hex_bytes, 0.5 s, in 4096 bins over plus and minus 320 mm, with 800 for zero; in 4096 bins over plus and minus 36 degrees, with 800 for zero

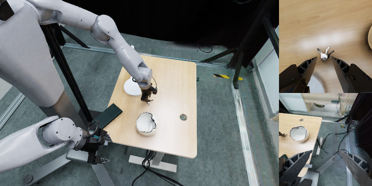R -128 726 228, 59 80 -3, -5 1 -100, 78. L 61 923 639, 18 98 1, -39 8 -92, 44. Camera 953, 0 80 60, 100 0 0

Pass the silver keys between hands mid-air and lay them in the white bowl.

80080080080080080000080180783B8008008006BC
